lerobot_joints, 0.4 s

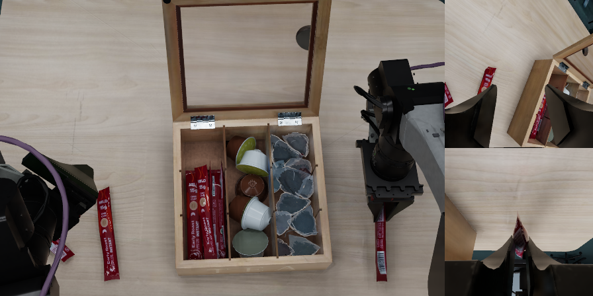R joints 7 116 83 -67 -1 5, 294 -189 52, -17 -1 -99, 4 -100 0, 12. L joints 16 52 39 -23 10 -35, 289 261 181, 81 6 -58, 44 -72 54, 60. Camera 48 45 1058, 32 1 -95, 3 -100 0
{"right_j1.pos": 6.8, "right_j2.pos": 115.7, "right_j3.pos": 82.8, "right_j4.pos": -66.9, "right_j5.pos": -0.5, "right_j6.pos": 4.7, "right_grip.pos": 14, "left_j1.pos": 15.8, "left_j2.pos": 52.0, "left_j3.pos": 39.2, "left_j4.pos": -22.9, "left_j5.pos": 9.7, "left_j6.pos": -35.1, "left_grip.pos": 69}

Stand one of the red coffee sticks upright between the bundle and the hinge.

{"right_j1.pos": 11.9, "right_j2.pos": 98.9, "right_j3.pos": 87.4, "right_j4.pos": -72.7, "right_j5.pos": 2.1, "right_j6.pos": 9.7, "right_grip.pos": 10, "left_j1.pos": 15.8, "left_j2.pos": 52.0, "left_j3.pos": 39.2, "left_j4.pos": -22.9, "left_j5.pos": 9.7, "left_j6.pos": -35.1, "left_grip.pos": 69}
